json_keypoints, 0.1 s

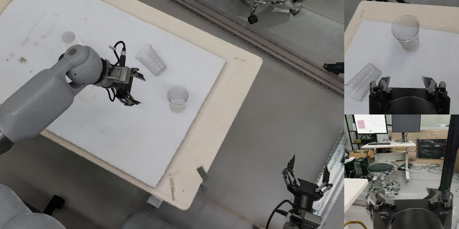R 535 -214 147, 95 13 -28, 14 -99 0, 88. L 510 326 98, 32 -33 -89, -93 -30 -22, 71. Camera 120 10 1271, 29 16 -94, 47 -88 0
{"right": {"points": [420.8, -229.9, 180.6, 527.3, -160.3, 147.3, 542.4, -267.1, 147.2]}, "left": {"points": [471.9, 365.2, 204.3, 467.5, 311.8, 87.7, 552.2, 339.5, 107.5]}}

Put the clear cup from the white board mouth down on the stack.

{"left": {"points": [509.5, 358.6, 210.8, 497.7, 318.5, 89.6, 584.0, 334.1, 109.4]}}
